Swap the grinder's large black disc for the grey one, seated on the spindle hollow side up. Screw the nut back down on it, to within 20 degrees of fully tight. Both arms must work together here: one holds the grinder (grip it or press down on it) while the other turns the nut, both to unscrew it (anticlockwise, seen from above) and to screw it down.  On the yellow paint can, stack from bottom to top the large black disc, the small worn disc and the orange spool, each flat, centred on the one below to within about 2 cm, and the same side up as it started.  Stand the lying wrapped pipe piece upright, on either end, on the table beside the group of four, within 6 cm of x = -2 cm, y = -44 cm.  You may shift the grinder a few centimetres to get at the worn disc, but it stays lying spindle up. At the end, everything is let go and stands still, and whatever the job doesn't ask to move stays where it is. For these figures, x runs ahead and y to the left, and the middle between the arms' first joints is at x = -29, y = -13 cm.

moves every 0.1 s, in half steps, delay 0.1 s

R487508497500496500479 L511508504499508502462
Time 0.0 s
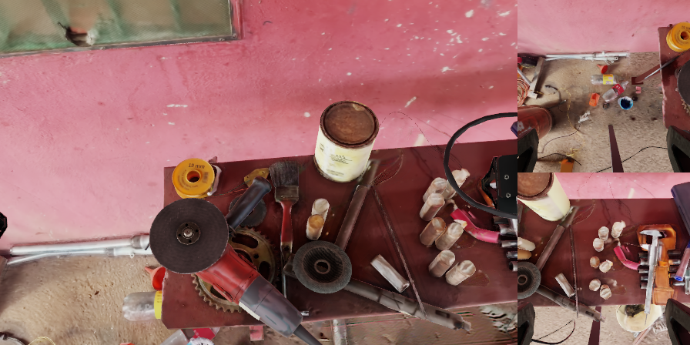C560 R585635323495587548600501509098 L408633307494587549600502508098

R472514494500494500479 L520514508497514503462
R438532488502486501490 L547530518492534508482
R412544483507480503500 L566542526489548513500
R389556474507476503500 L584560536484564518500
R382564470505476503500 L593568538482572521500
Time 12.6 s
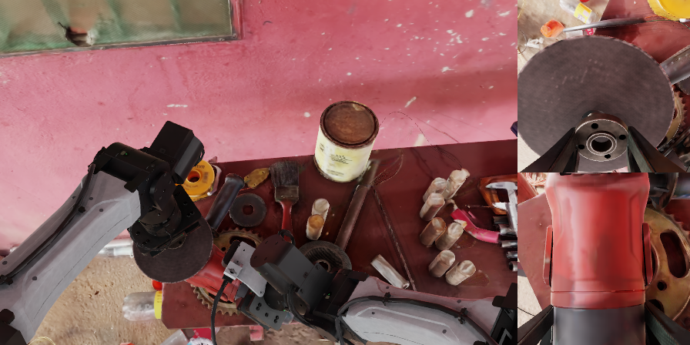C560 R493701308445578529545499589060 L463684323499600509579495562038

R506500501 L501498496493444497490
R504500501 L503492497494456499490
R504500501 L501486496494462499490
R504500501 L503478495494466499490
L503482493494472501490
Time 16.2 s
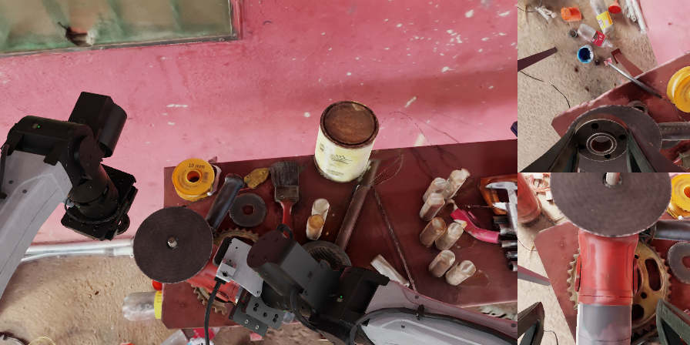C560 R489683305440572536538486592084 L440673325497600507534495594039

R494478475612478470500 L443496486499496496490
R500500482614490461500 L476496485
R500508490613500457500 L492496485
R496534501608514450500 L501496485
R495564505600526444500 L503496485
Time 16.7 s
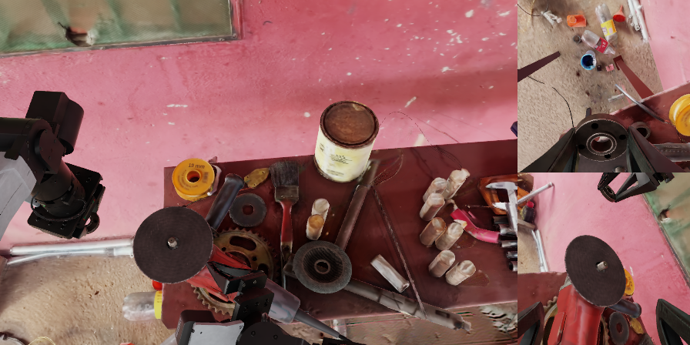C560 R478669298431531566527427563084 L430673325496600506531495595039

R494584512589536440500 L503496485
R495588513580542438500 L502494489
R496582519566544440500 L501496496
R492566520555544446500 L500500498
R500550518539538454460
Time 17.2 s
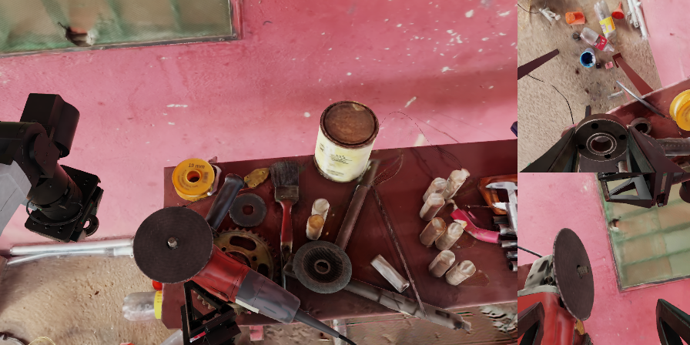C560 R471678299449500586519402511084 L431672324498600507531494595039

R506548515525530459460
R510536508514520470474
R507528503508512480491
R506526501503506485500
R501526498502504489500
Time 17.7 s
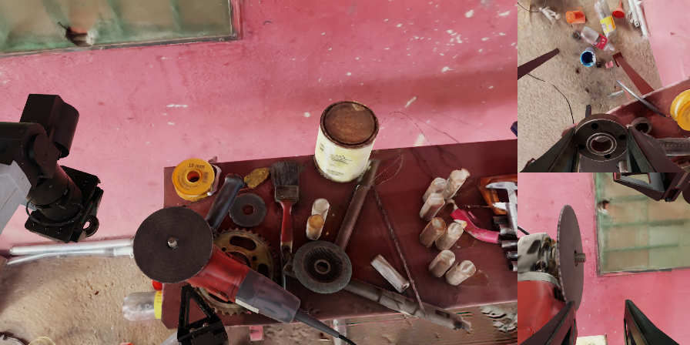C560 R471681301462493592505400495037 L431672324498600506531494595039

R501526498500502490500
R501526498500502492500
R501522498501500494500
R499516496
R499506496
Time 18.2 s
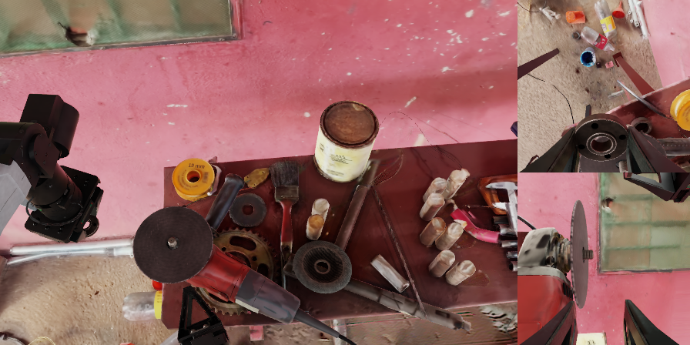C560 R472684301463494593500400494037 L431672324498600506531494595039

hold
hold
hold
hold
hold
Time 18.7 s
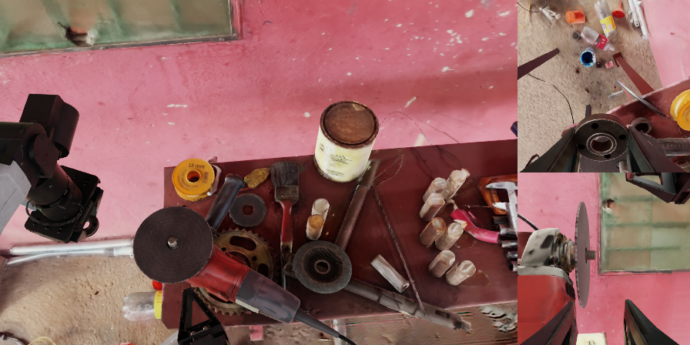C560 R471684301463494593500400494037 L430672324498600506531494595039

R499504504
R497508507
R493518516498500500500
R491526525
R489524531
R488522538
R486512544
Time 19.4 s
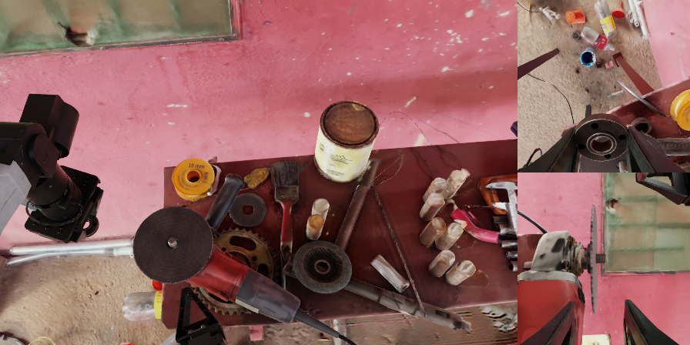C560 R470688303463495593500400494037 L430672324498600506531494595039

R481506543
R484504537
R488502529
R492504518
R493506514
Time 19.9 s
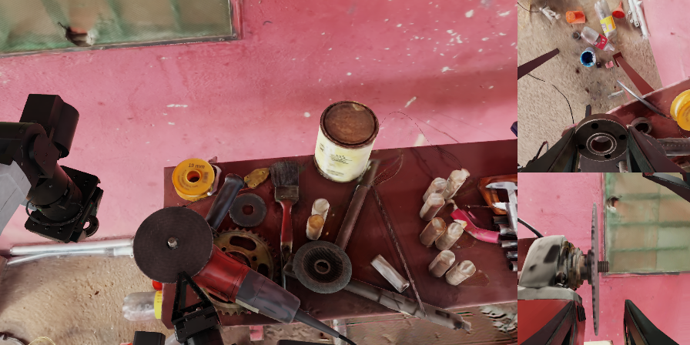C560 R468688309464494593501400494037 L430672324498600506531494595039

R494506512
R496506511
R498508511
R499508513
R500506510
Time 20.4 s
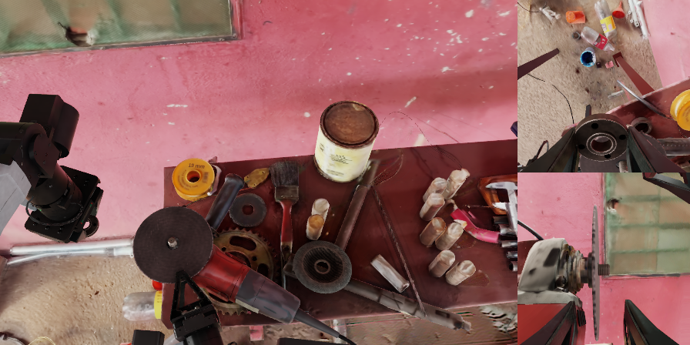C560 R467688309463494593501400494037 L430672324498600506531494595039

R499502504
hold
hold
hold
R500500502500502498464
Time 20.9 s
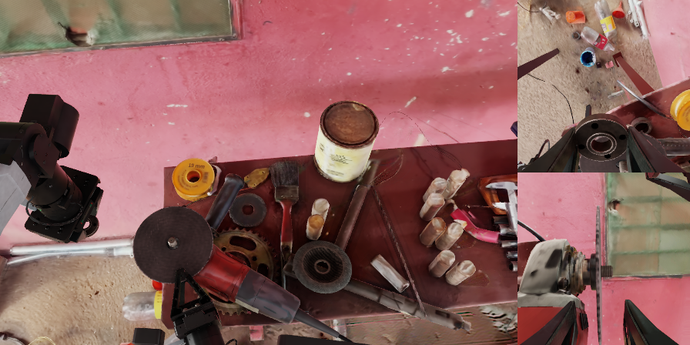C560 R467689310462495592501400495036 L430672324498600506531494595039

R500500502500502498464
R500498500500502500489
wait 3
R502496500
R502492500
R501484498
R503474497
R503454497
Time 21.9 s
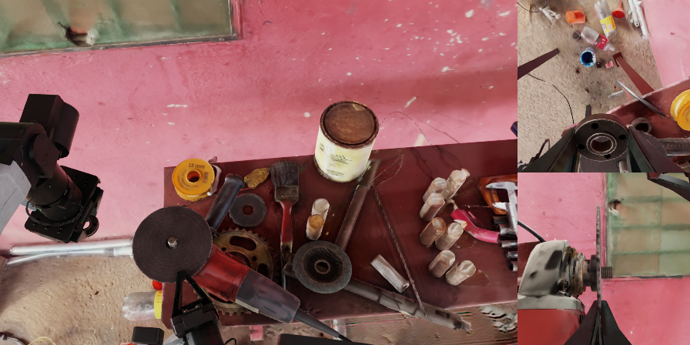C560 R467689310462495593500400495002 L430672324498600506531494595039

R503438495
R514414497
R520390499500500510499
R548382513500500510499
R574386526501500512499
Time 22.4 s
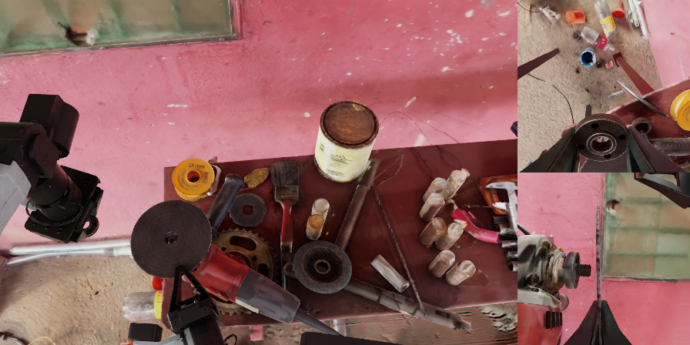C560 R468680310463498593495400496002 L430672324498600506531494595039

R606410549500500510499
R621430562500498508499
R625454572497496507499
R620466575497494507499
R614474576497490507499
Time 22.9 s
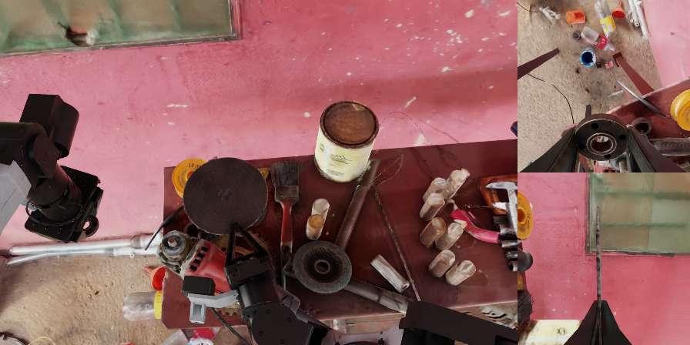C560 R493667325468499595496400498002 L430672324498600506531494595039

R610480575499488506499
R607480574499486506499
R605482572499486506499
R600482569501484506499
R595484566501482506499
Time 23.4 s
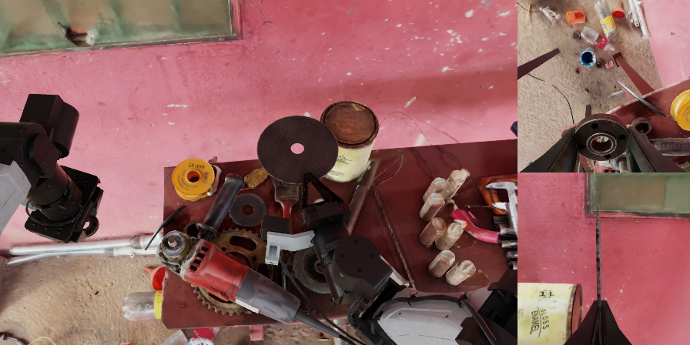C560 R522666346473502596497400501002 L430672324498600506531494595039

R581494555501480504499
R568498546501480504499
R547504534503480503499
R536510531503482503499
R518504523505484503499
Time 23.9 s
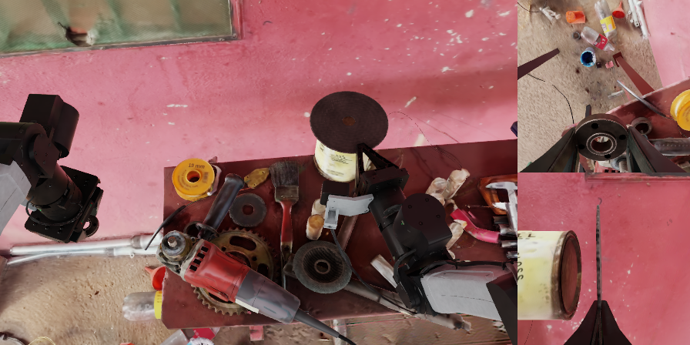C560 R543669359472504596498400504002 L430672324498600506531494595039

R508492517507486503499
R494478510507488504499
R491476504509492504499
R490474502509494504499
R492478502507496503499
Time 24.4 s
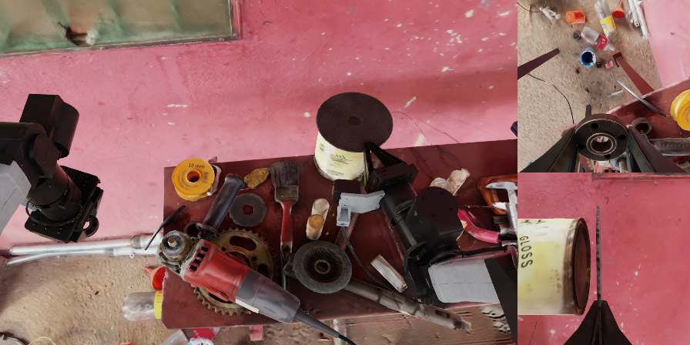C560 R546672362467505594498400504002 L430672324498600506531494595039

R494478501507496503499
R494478501507496503499
R496480501507498503499
R499482502505498503499
R500486502
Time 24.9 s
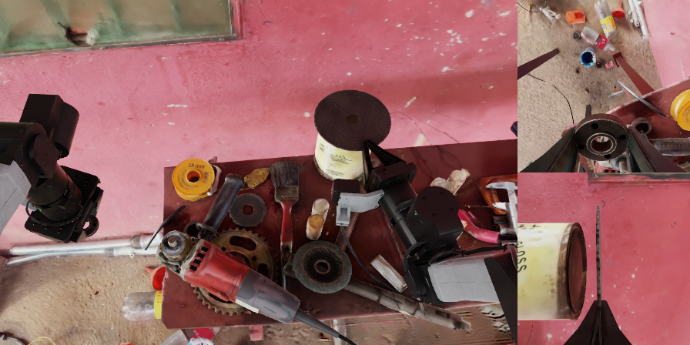C560 R545671362465503594499400503002 L430672324498600506531494595039

R500490500
R500492500
R500492500
R502494500
R502494500
R501496498
R500496498
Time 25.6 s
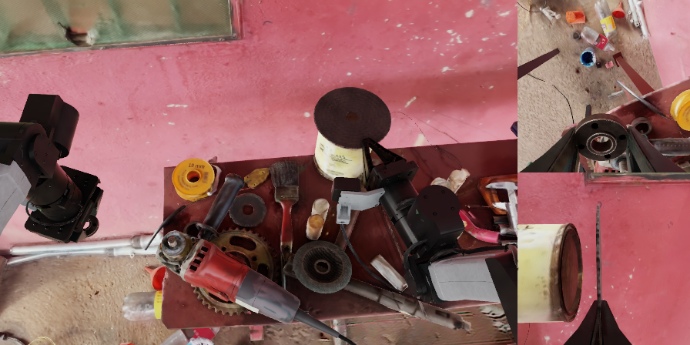C560 R545669362465502594500400502002 L430672324498600506531494595039

R500500500
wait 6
R500510500
R500516502
R500530502
R501546504
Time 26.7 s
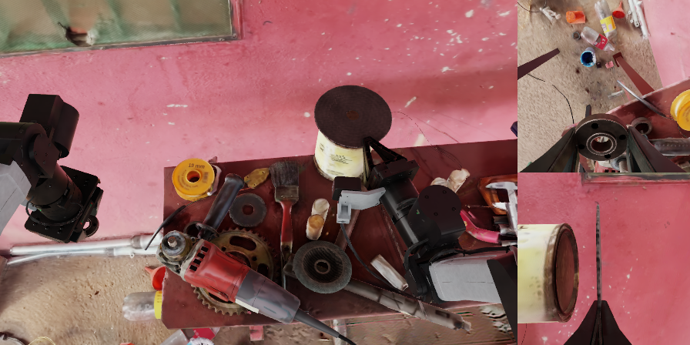C560 R545668362465500594500400500002 L430672324498600506531494595039

R501558504
R501556504493500497499
R500544502
R502536501
R502526501
